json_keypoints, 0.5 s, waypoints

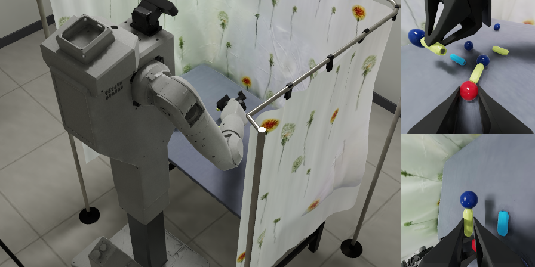R 609 64 81, 36 68 -64, 7 -70 -71, 18. L 522 87 22, 52 -72 -45, -81 -59 0, 33. Base. Head 0 57. Camera -998 -1181 1989, 53 45 -72, 65 -76 0
{"right": {"points": [566.5, -18.1, 157.5, 608.0, 76.9, 94.3, 610.7, 50.5, 67.5]}, "left": {"points": [458.6, 173.1, 76.8, 500.2, 71.1, 22.5, 542.9, 102.4, 22.2]}, "base": [0.0, 0.0, 0.000], "head": [0.000, 0.994]}

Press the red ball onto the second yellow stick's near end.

{"right": {"points": [566.5, -18.1, 157.4, 608.5, 71.9, 89.1, 610.2, 55.4, 72.5]}, "left": {"points": [471.0, 175.3, 89.6, 512.6, 76.2, 33.0, 542.7, 98.9, 28.0]}, "head": [0.000, 0.993]}
